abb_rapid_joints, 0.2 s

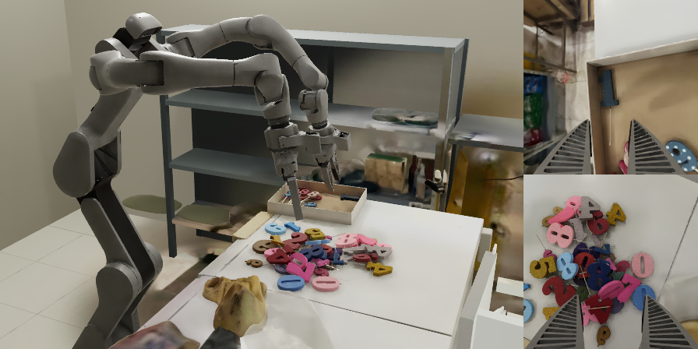R joints 53 -43 -104 -75 137 -73 -39, 599 -223 183, 21 4 -98, 33 -94 4, 89. L joints -63 27 146 -79 -154 42 41, 577 307 69, 17 28 -95, -10 -95 -30, 57. Camera 1018 -1670 832, -32 88 -34, 94 34 0
T_ROB_R: MoveAbsJ [53.3,-43.1,-103.5,-74.6,136.5,-72.7,-39.0], vmax, fine, tool0;
T_ROB_R: g_MoveTo 88.5;
T_ROB_L: MoveAbsJ [-63.4,27.5,146.3,-78.9,-154.4,42.4,40.7], vmax, fine, tool0;
T_ROB_L: g_MoveTo 57.1;

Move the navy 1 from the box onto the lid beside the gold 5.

T_ROB_R: g_MoveTo 89.6;
T_ROB_L: MoveAbsJ [-62.7,27.1,146.2,-77.9,-154.2,42.5,40.3], vmax, fine, tool0;
T_ROB_L: g_MoveTo 48.7;
